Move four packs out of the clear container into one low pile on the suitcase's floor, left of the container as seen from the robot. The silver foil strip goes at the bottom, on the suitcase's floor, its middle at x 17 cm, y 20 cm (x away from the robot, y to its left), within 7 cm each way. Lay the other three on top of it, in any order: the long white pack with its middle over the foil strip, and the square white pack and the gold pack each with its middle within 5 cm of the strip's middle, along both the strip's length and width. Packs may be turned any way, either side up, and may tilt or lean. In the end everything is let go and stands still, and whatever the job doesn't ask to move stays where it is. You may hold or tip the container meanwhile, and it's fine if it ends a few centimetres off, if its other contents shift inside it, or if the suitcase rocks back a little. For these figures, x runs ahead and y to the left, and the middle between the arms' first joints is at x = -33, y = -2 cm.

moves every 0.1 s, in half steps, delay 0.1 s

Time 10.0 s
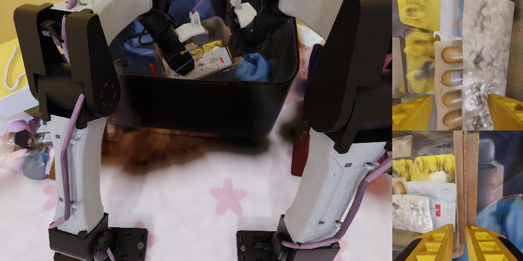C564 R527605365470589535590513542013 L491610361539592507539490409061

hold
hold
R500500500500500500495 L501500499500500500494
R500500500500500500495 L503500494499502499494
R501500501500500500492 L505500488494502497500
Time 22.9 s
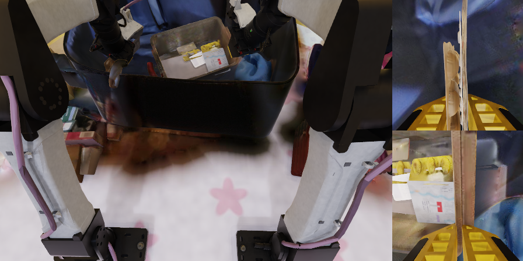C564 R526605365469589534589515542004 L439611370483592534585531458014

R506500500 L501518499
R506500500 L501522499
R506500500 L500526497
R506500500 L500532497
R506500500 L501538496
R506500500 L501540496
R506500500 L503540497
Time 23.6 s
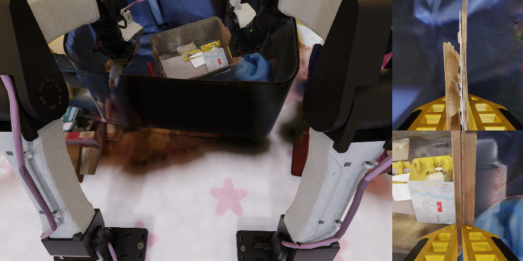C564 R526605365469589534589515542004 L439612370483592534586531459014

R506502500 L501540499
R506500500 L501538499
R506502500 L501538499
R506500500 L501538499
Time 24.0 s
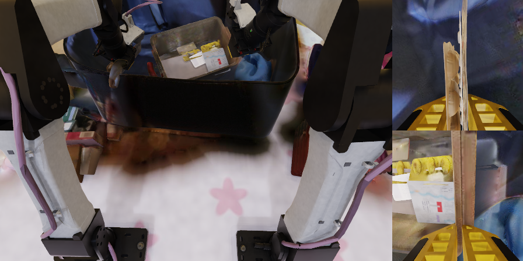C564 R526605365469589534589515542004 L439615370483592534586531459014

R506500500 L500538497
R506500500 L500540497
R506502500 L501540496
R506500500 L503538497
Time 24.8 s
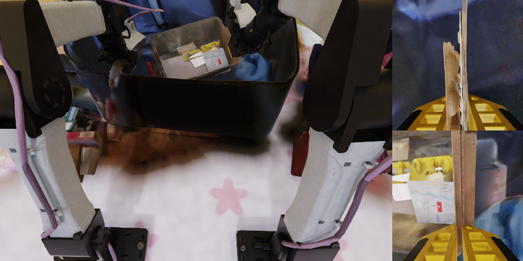C564 R526605365469589534589515542004 L439620370483592535586531459014

R506500500 L503548491493498502490
R506500500 L500500500500500500490
R506500500 L500500500
R506500500
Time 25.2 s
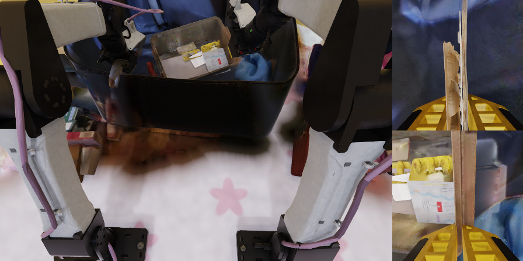C564 R526605365469589534589515542004 L439620371483591537586532460014

R506500500 L504502498
R506500500 L504502498499500499526
R506500500 L504502498500500500526
R506502500 L506504497497500500521
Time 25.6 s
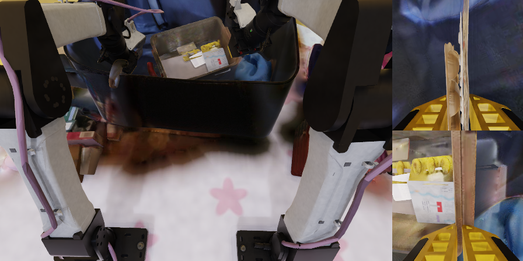C564 R526605365469589534589515542004 L439620371483591537586532460028

R506500500 L507504496
R506500500 L511510494
R506500500 L515514490
R506500500 L524520486
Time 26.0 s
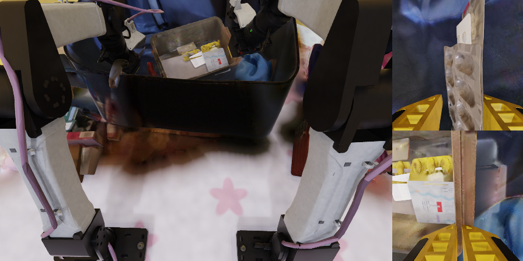C564 R526605365469589534589515542004 L439620371483591537586532460038

R506500500 L532528480496498502500
R506500500 L536524482
R506500500 L538518483497496503500
R506500500 L533502485496494504500
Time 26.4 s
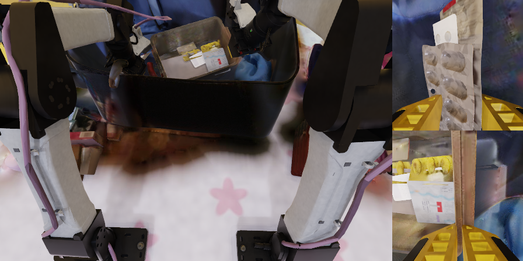C564 R526605365469589534589515542004 L444623368483592535585532458039

R506500500 L533492482494494503500
R506500500 L539470479489496503500
R506502500 L545448479487500502500
R506500500 L549420486492508500506
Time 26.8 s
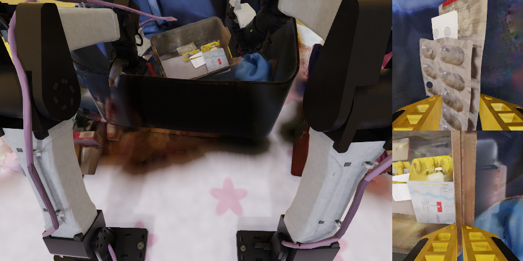C564 R527605365469589534589515543004 L445622367477592532587534464039

L550406484494514497506
L550392478500524492500
L552374480507534487500
L553354484516544480500
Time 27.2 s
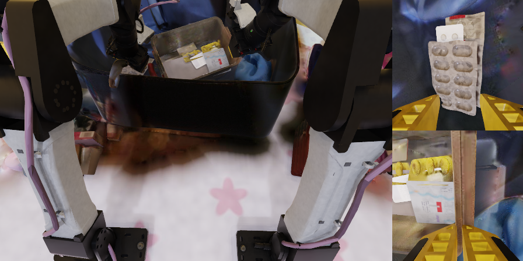C564 R527605365469589534589514544004 L447611367477592532586534462044

L551350490522550477500
L545362493523550478500
L546374494522552477500
L558398491518552478500
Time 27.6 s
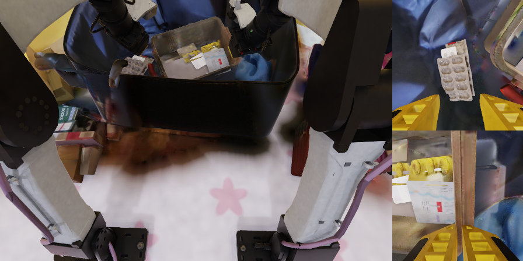C564 R527605365469589534589514544004 L454590366495589545579531447044

L570414486513552477500
L595434477509556478500
L614446469505558477500
L629454464503560479500
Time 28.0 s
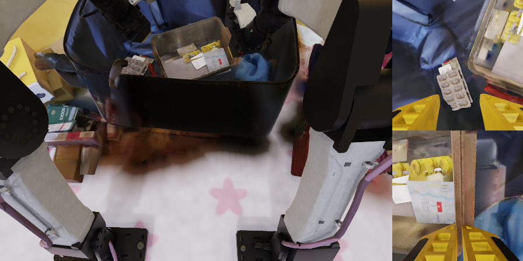C564 R527605365469589534589514544004 L462581365514586548569527433044

L637456461502560477500
L633468468502556474500
L628484477499552472500
L620518494493542466500
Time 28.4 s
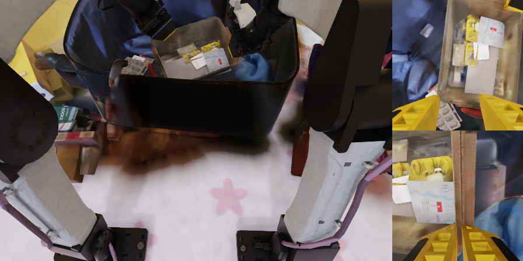C564 R527605365469589534589514544004 L481576361535583543551522417044

L615548511489536462500
L606574525486526459500
L599582538489518457500
L589576536493512461500
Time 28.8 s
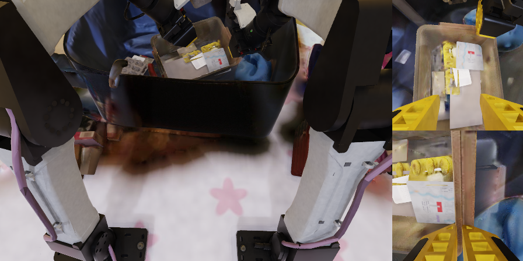C564 R527605365469589534589514544004 L495584363552579532540510409044

L580576531495508468500
L570570522495506476500
L559562516498504482500
L546548510499504486500
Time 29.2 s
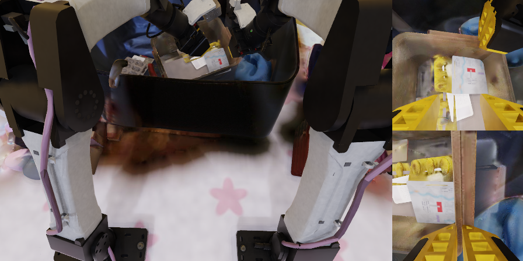C564 R527605365469589534589514544004 L505596368561573529539503408044

L533536506500504489500
L526522505500504492500
L521518501498504493500
L518516495496504493500
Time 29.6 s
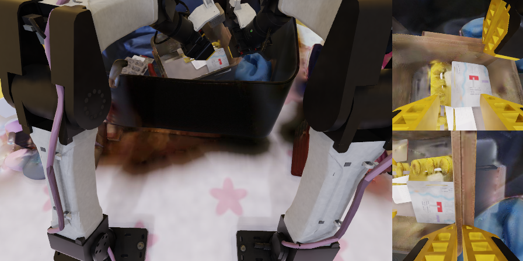C564 R527605365469589534589514544004 L507600369563571530539504408044

L518518492494504495500
L517518491494504495500
L517518491494504495500
L517518491494504495500
L517520491494504495500
L517520491494504495500
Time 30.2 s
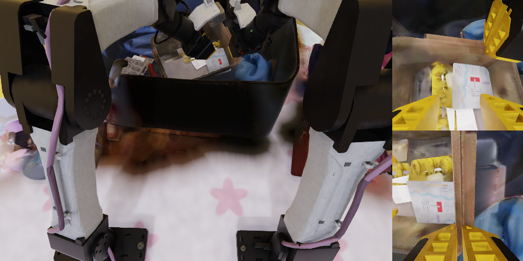C564 R527605365469589534589514544004 L508600370564571531539504408044

L514518491494504495500
L511516494496504496500
L510514495496504496500
L508514494496504496500
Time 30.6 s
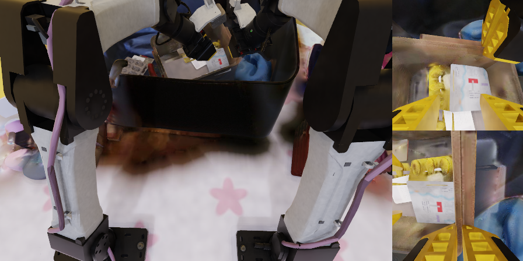C564 R527605365469589534589514544004 L509600369564571530539503408044

L508514494494504497500
L508512494496502496500
L508512494
L508510494
L508510494
L510508495
L510508495
L508508494
L508508494
L508508494
L510508495
L508508494
L507508496
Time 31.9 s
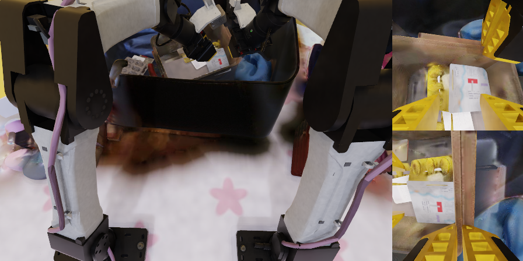C564 R527605365469589534589514544004 L509601369565570529539503408044

L507508496
L508512497
L508516497498504496500
L511520497500504494500
L513526495500504492500
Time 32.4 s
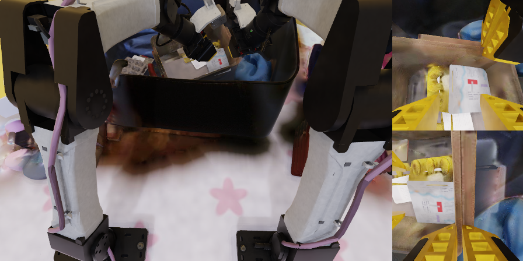C564 R527605365469589534589514544004 L509601369565570529539503408044

L511524497501502493500
L514520499501502493500
L514516502503502491500
L514510502503504491500
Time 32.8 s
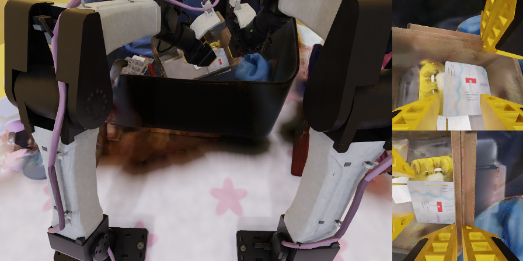C564 R527605365469589534589514544004 L509605369567569529539502408044

L511518500503504491500
L511520500504502493500
L510520498503502494500
L508518500504502496500
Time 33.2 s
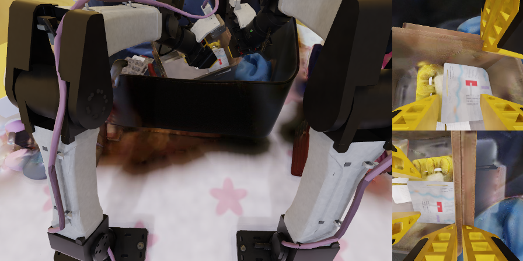C564 R527605365469589534589514544004 L510607369568566530538502408044

L508514500505502494500
L507516498504502496500
L506518497504502496500
L500500500500500500500
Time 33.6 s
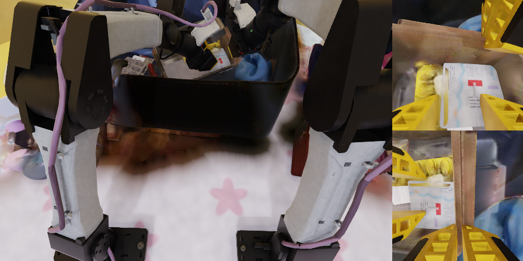C564 R527605365469589534589514544004 L511608369570564532538505408044

L500500500500500500500
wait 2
L500502497
L501502496496498499500
L503504491491498497500
L504504487487498493500
